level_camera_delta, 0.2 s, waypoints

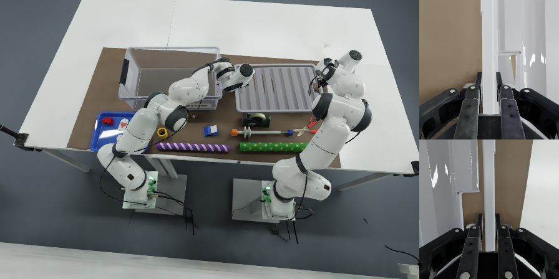R 756 1144 882, 1 98 19, 100 -1 0, 20. L 192 1145 870, 0 92 40, 100 0 1, 21. Camera 1171, 1 92 39, 100 -1 0

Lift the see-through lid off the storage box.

R498501497502500501480 L500500500500500501480
